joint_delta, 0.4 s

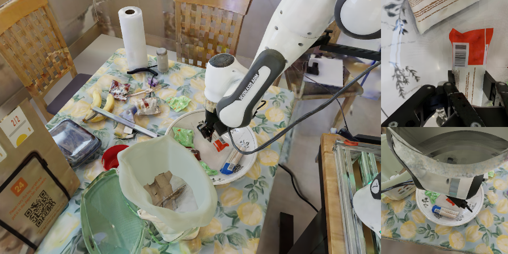R joints -26 35 2 -126 -8 162 29, 496 -213 55, -1 -2 -100, 72 69 -2, 40. Camera 441 465 902, 13 -63 -76, -98 -21 0

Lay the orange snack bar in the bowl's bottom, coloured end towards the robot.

R396516586511382492164460
